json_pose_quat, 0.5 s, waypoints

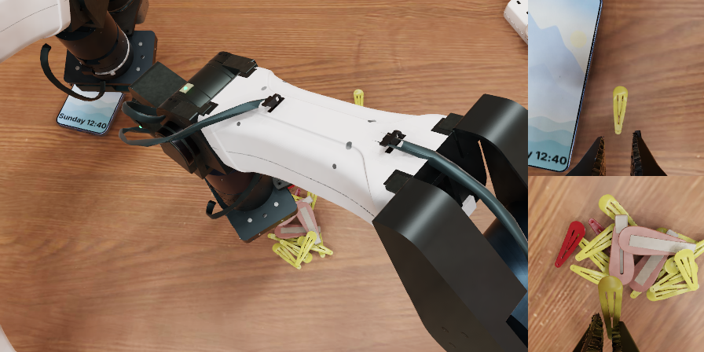R 264 36 58, 12 -9 -99, -83 -55 -5, 9. L 430 210 59, 25 0 -97, 0 -100 0, 15. Camera -6 -24 699, 44 8 -90, 7 -100 -6
{"right": {"position": [0.264, 0.036, 0.058], "rotation": [0.012, 0.877, -0.474, 0.074], "gripper": 0.009}, "left": {"position": [0.430, 0.210, 0.059], "rotation": [0.002, 0.992, 0.001, 0.125], "gripper": 0.015}}

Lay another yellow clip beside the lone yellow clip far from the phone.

{"right": {"position": [0.379, -0.028, 0.068], "rotation": [0.004, 0.982, -0.168, 0.086], "gripper": 0.000}, "left": {"position": [0.430, 0.210, 0.060], "gripper": 0.014}}
